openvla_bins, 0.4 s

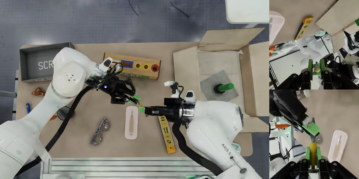R 34 81 711, -82 -2 57, 57 4 82, 16. L 6 44 734, 79 50 35, 61 -70 -38, 20. Camera 904, -1 -11 -99

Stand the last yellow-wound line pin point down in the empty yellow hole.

128 128 128 128 128 128 1 123 125 126 128 128 128 57
